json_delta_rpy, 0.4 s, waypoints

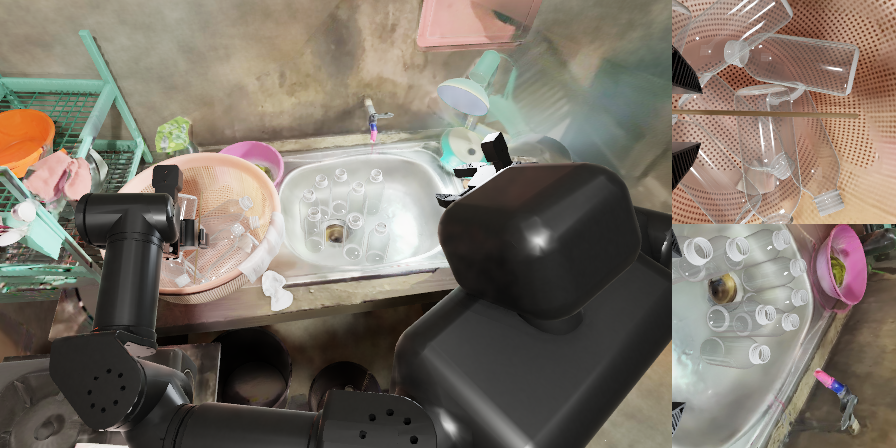R 370 -333 165, 79 23 -57, 27 -96 -1, 94. L 598 222 158, 35 -25 -90, -58 -82 0, 36. Camera -4 316 972, 45 -38 -81, -63 -78 2

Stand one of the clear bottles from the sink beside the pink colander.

{"left": {"position": {"x": -48.3, "y": 19.8, "z": 68.8}, "rotation": {"roll": -1.6, "pitch": -3.2, "yaw": 0.2}, "grip": 0.63}}
